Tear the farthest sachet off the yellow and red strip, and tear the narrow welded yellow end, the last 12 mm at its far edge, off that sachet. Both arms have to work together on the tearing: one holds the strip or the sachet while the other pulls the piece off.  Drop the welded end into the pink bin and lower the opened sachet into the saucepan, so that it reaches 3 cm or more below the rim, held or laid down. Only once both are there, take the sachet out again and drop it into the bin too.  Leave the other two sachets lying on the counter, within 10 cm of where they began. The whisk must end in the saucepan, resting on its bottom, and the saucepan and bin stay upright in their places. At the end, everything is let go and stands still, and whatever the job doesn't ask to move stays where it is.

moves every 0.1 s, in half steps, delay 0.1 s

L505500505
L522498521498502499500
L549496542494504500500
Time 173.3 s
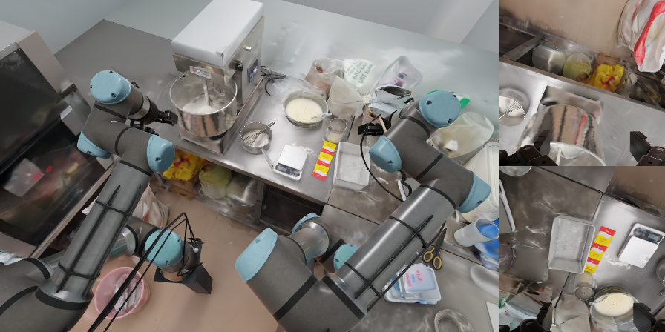C558 R604667388506587548400503506088 L425671402504589545400501508087

L585496572491508498500
L626500600487512497500
L668508625483514499500
L713522644481516497500
L675522615483512499500
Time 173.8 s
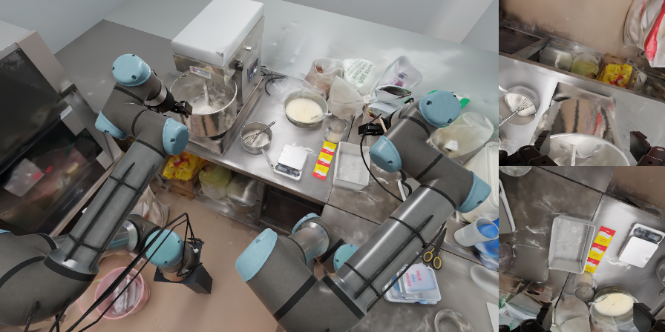C558 R604667388506587548400503506088 L439671413507591540401502513087

L709538622481514499500
L744560623479516500500
L702554597484514500500
L744580600482516501500
L684564571486512502500
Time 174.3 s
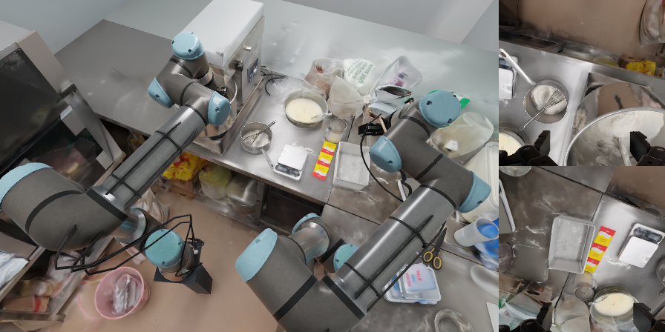C558 R604667388506587548400503506088 L470677432510595530402504520087

L733594574482514503500
L680574551486510502500
L735610553483512505500
L682590536488508503500
L733628530485512504500
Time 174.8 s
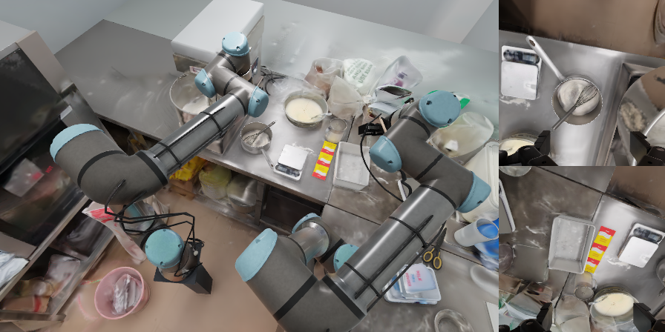C558 R604667388506587548400503506088 L501690442510597521403504526087

L680602520488510503500
L729642511485512506500
L675612503489510505500
L717652489485510506500
L665620489489508505500
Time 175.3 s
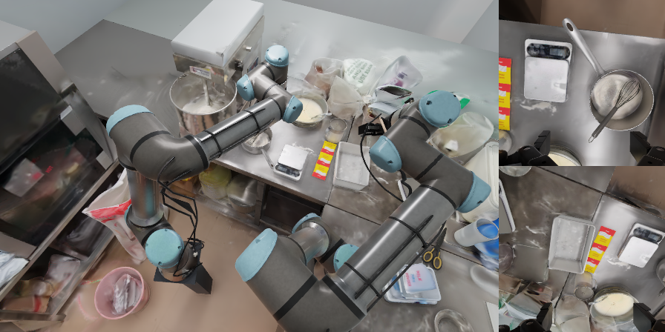C558 R604667388506587548400503506088 L532707445508599514405503531087

L700658473486510508500
L718686456486512508500
L677656459488510508500
L686674444488510508500
L675676436488510510500
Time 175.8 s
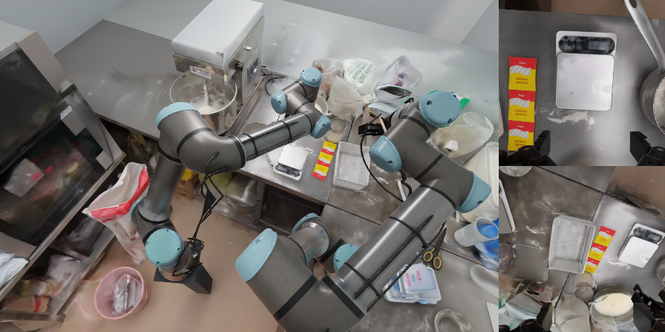C558 R604667388506587548400503506088 L561731441505600506407502535087

L635640448491508507500
L626638444491506507500
L603622446493506506500
L583598454495504504500
L557570467497504503500
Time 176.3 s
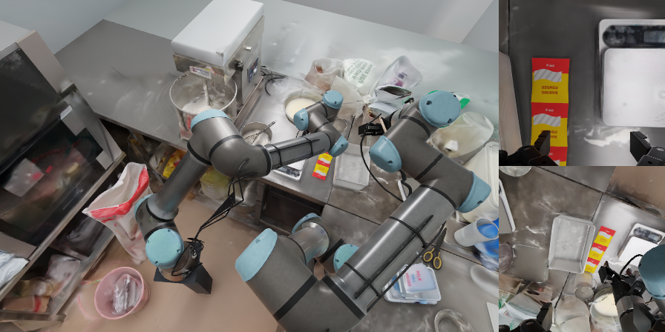C558 R604667388506587548400503506088 L581752433501600501408500539087

L536544480
L520524488
L511512495
L506506498
L504502499
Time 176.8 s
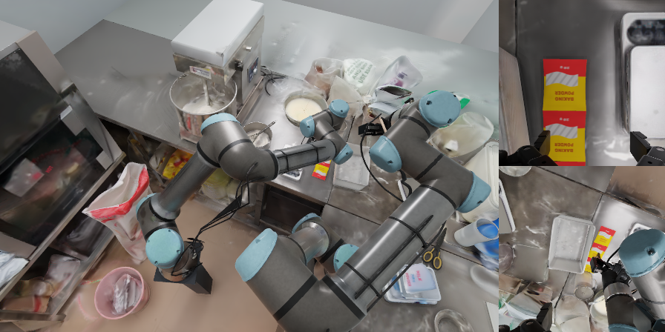C558 R604667388506587548400503506088 L587759430500600500409500540087

hold
hold
hold
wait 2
L504504499497500497460
L508510498495500491460
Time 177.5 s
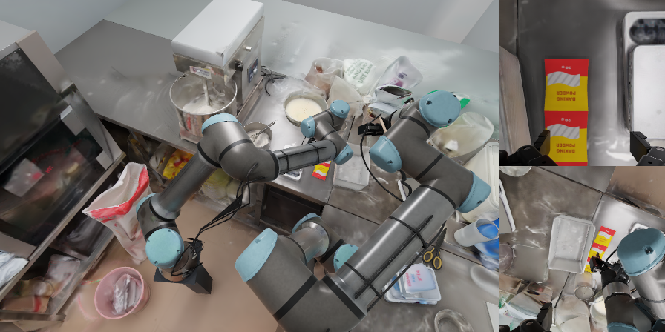C558 R604667388506587548400503506088 L587759429500600500409500541087

L513516496494500485460
L515524494491500484490
L513522494492502486460
L513522494494502487460
L511524495495502489460
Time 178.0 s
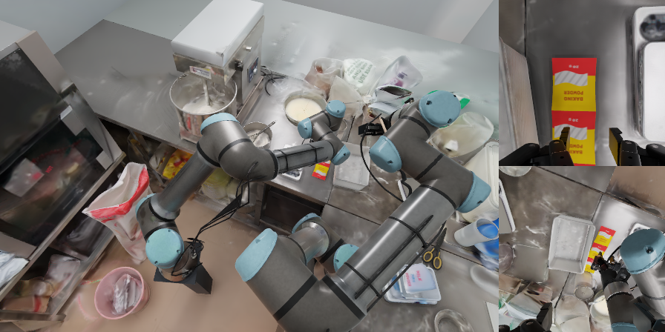C558 R604667388506587548400503506088 L590761429507600497409507541047

L509524495495500489460
L506520498496500493473
L504518499496500495488
L504518499
L503518497
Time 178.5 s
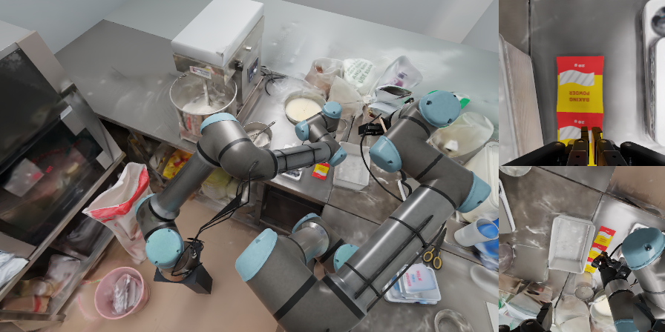C558 R604667388506587548400503506088 L591764428512599495410513541006

L503518497
L501514498
L501514498
L501514498
L501514498
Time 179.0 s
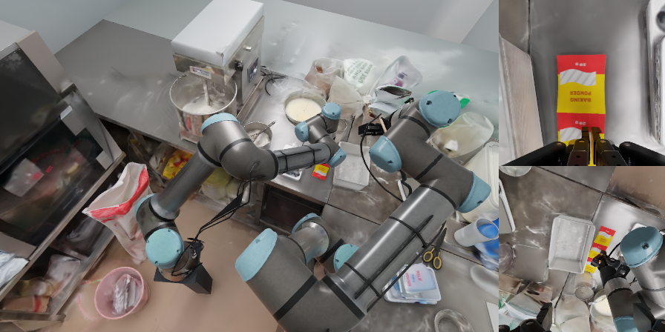C558 R604667388506587548400503506088 L592765428512599494410514541006

L501514498
L501514498
L501514498
L501512498
L501510498
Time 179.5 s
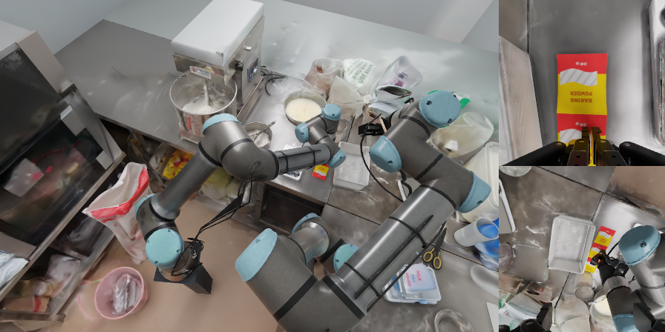C558 R604667388506587548400503506088 L592767428512599494410514541006

L501510498
L501510498
L501510498
L501510498
L501510498
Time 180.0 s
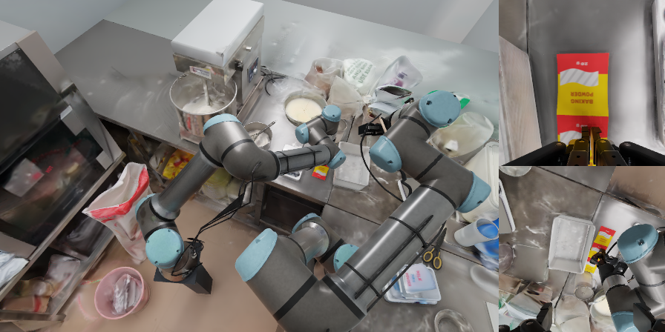C558 R604667388506587548400503506088 L593768428512599494410513541006

L501510498
L499510498
L499508498
L499506498
L498504499
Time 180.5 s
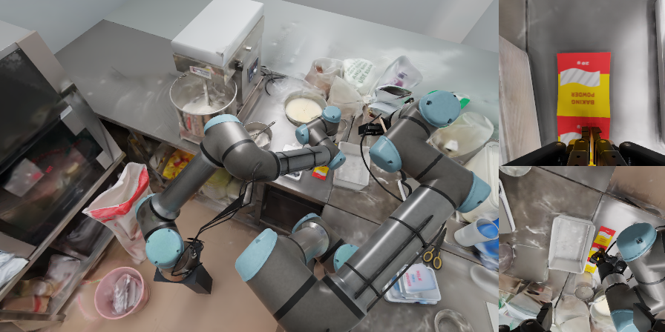C558 R604667388506587548400503506088 L593769427512599494410514541006

hold
hold
hold
hold
hold
L501500502
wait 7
L502510499
L502512499
L501512498
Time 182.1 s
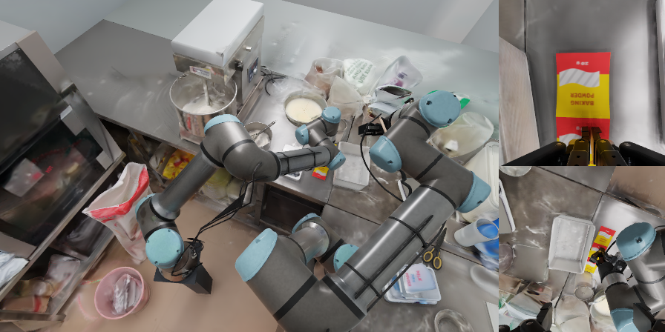C558 R604667388506587548400503506088 L593770427512599494410513541006

L501510498
L492510494
L485508492
L478508489
L471506487
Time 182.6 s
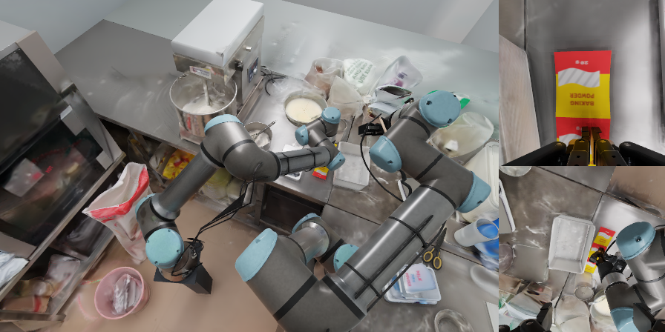C558 R604667388506587548400503506088 L593771428513599495410514541005

L468504484
L467504484
L467502484
L467502486
L467502486
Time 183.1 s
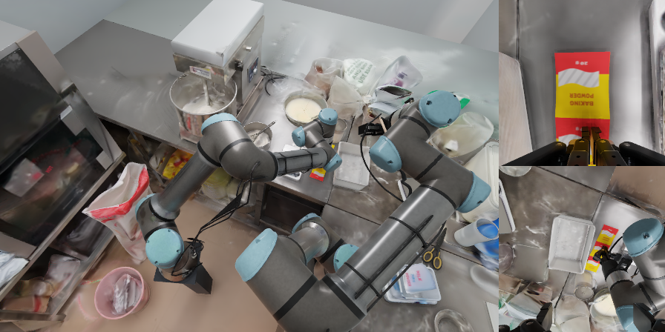C558 R604667388506587548400503506088 L589771426513599495410514541005

L467500486
L467500486
L467500486
L474500489
L481500491
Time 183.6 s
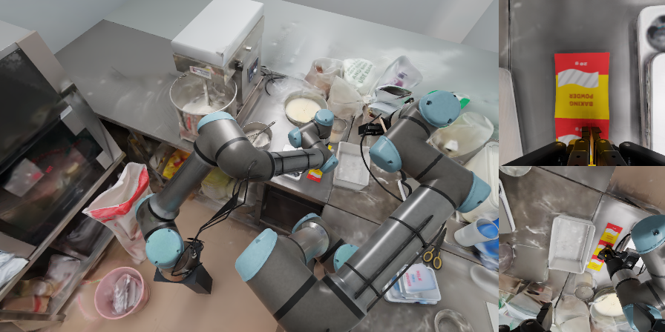C558 R604667388506587548400503506088 L585770424513599495410514541005

L488500493
L491500496
L493484498
L495468497
L500458494505500509540
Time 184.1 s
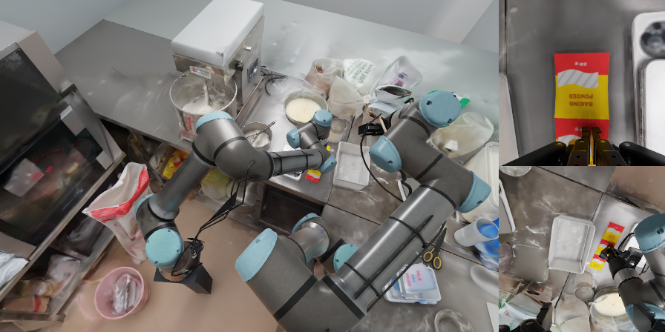C558 R604667388506587548400503506088 L584770424512599494410513541005

L506450492509500516540
L511452489510500522540
L513460486511500524540
L509470489509500518540
L506482492506500513537
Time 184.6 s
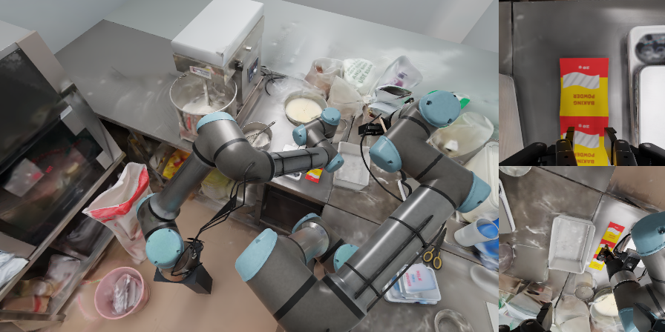C558 R604667388506587548400503506088 L584764423504600498409505541041

L503492495504500507528
L501498498501500504527
L500500500500500500513
hold
hold
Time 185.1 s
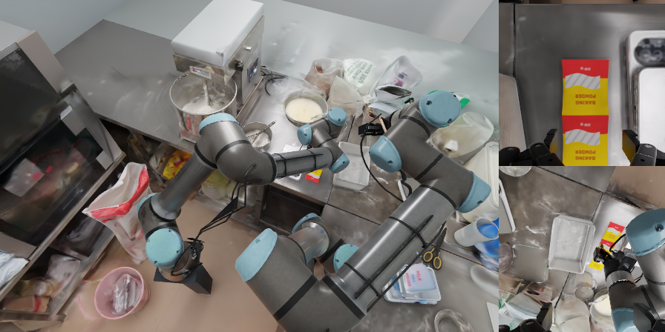C558 R604667388506587548400503506088 L585763422500600500409500541073

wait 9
L502490499
L501476498
L501470498
L501472498
L502478499
L504486499
L504492499
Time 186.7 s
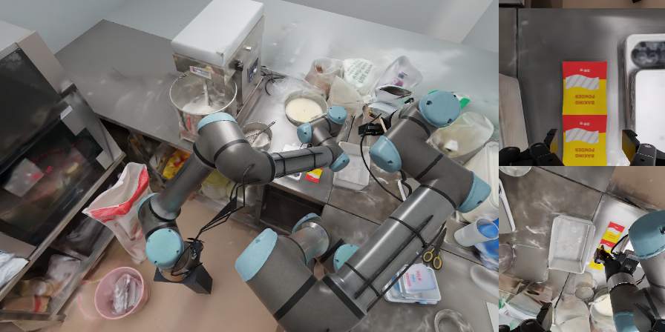C558 R604667388506587548400503506088 L584760422500600499409501541073

L504494499
L502496499
L502496499
hold
hold
hold
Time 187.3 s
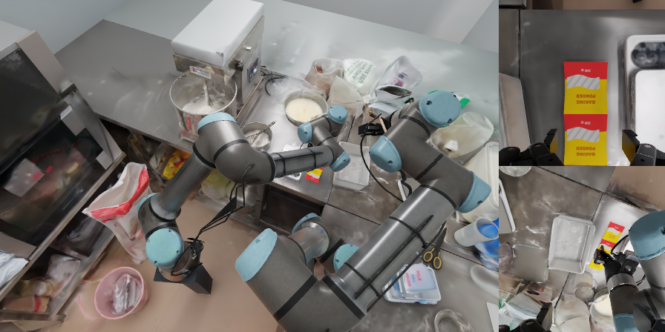C558 R604667388506587548400503506088 L585759422501600500409501541073

hold
hold
R500500500502540522460 L500510500
R500500500506580544460 L502518501
R500500500508618564460 L502526501
R500500500509642578490 L502536501
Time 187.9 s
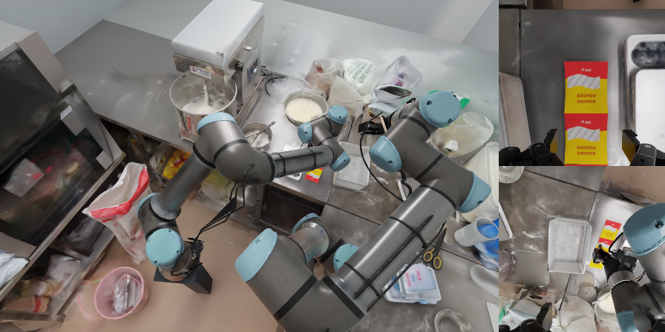C558 R604667388506587548402495520084 L585759422501600500409501541073

R500500500509654585460 L502542499
R500500500510660589468 L500546500
R500500500511666590483 L500546500
R500500500511670592485 L500546500
R500500500510674597488 L500546500
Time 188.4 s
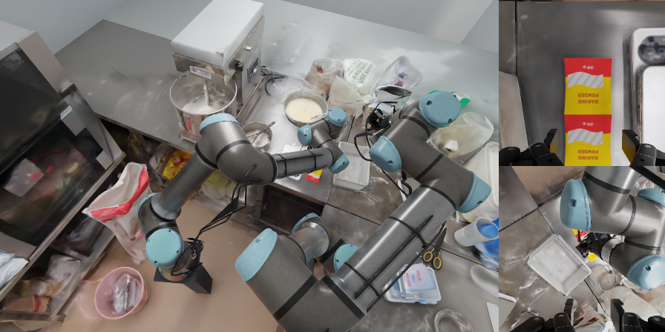C558 R604667388506587548451461577040 L586764422501600500409501541073

R500500500511678599500 L498546499
R502500499512682601500 L498544499
R500500500512686603500 L498542499
R500498500513690604500 L498538499
R500498500513694606500 L498536499
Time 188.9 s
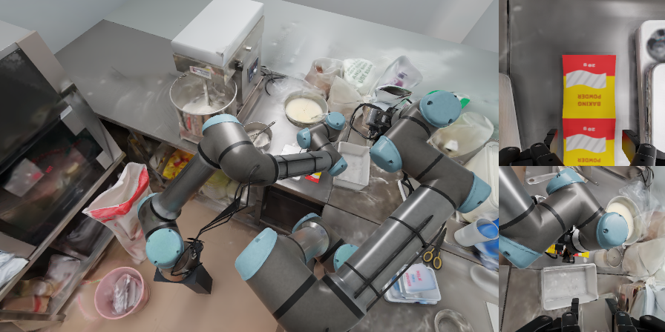C558 R604667388506588548536453581032 L586769422501600500409501541073

R500498500512698609500 L498528499
R500500500512702611500 L498522499
R500500500511666592500 L498516499
R500500500508632573500 L498514499
R500500500506596552500 L498510499
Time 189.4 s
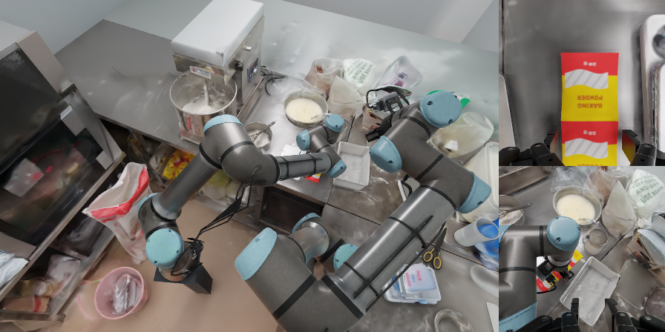C558 R604667388506587548595481524032 L586772422501600500409501541073

R500500500503562534500 L498508499
R500502500503532518500 L498504501501500502460
R500502500500516508500 L500500500501500502460
R500502500501506504500 L501498502501500502460
hold
